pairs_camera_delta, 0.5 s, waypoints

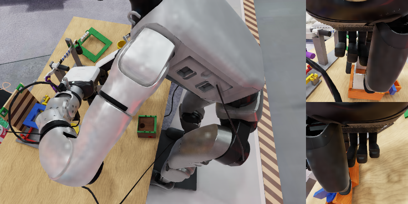R -152 -20 780, 4 99 14, -100 4 -3, 85, tips 9 62 196, -10 205 193, -14 79 131, -32 79 122, -51 87 115. L -163 -20 723, 49 45 75, -12 88 -45, 64, tips -51 -72 188, -71 -192 183, -50 -79 119, -66 -78 108, -83 -83 96. Camera 879, 0 -49 -87

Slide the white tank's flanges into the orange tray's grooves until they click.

R: grip=-48 thumb thumb_x=+0 thumb_y=+0 thumb_z=+0 index index_x=+0 index_y=+0 index_z=+0 middle middle_x=+0 middle_y=+0 middle_z=+0 | L: position x=+0 y=+0 z=+0 rotation rx=+0.0 ry=+0.1 rz=+0.1 grip=+1 thumb thumb_x=+0 thumb_y=+1 thumb_z=+0 index index_x=+0 index_y=+0 index_z=+0 middle middle_x=+0 middle_y=+0 middle_z=+0
